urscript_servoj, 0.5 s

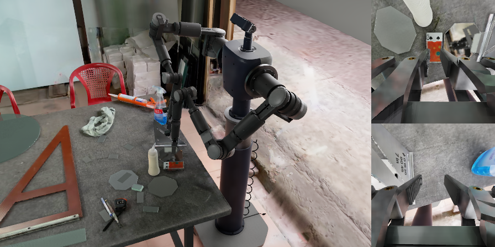R joints 10 84 -28 -102 83 68 114, 371 -204 92, 19 -9 -98, -29 -96 3, 46. L joints -127 -103 152 -99 -28 121 -58, 426 70 125, 8 -3 -100, -32 -95 0, 21. Camera 866 1474 1302, -28 -78 -56, -94 34 0
servoj([0.1719, 1.4702, -0.4911, -1.7726, 1.4558, 1.1800, 1.9845]) # right
rq_move(97) # right
servoj([-2.2135, -1.7926, 2.6615, -1.7365, -0.4822, 2.1158, -1.0062]) # left
rq_move(185) # left

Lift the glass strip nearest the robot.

servoj([-0.0155, 1.4937, -0.5108, -1.7818, 1.1604, 1.1998, 2.1241]) # right
rq_move(89) # right
rq_move(177) # left
